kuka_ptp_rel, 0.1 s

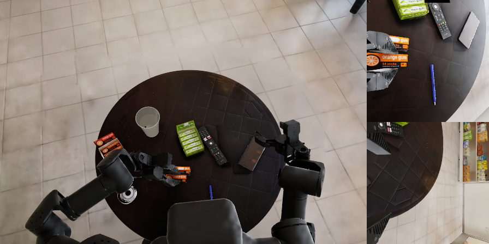R joints 4 -13 -22 -139 12 75 49, 479 -348 175, 78 20 -59, 24 -97 -2, 108. L joints -39 54 -58 -123 14 43 -57, 325 54 75, -8 -56 -82, -99 13 1, 31. Camera 32 24 1210, 44 -2 -90, -9 -100 -2

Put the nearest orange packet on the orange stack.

L: PTP_REL {A1 -0.01, A2 -0.09, A3 -0.02, A4 0.09, A5 -0.06, A6 0.01, A7 -0.01}
L: GRIP(0.0)
